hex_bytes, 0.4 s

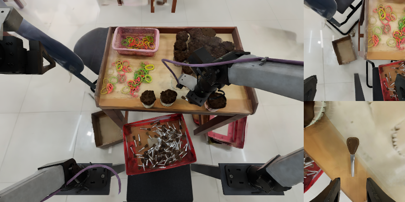R 174 540 234, -8 100 6, 60 0 80, 29. L -296 280 217, 2 89 45, 100 -2 0, 90. Camera 578, 0 92 38, 100 0 0

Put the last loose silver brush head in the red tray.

7FC7EE87C7EB82C7F8B09800800800800800800000
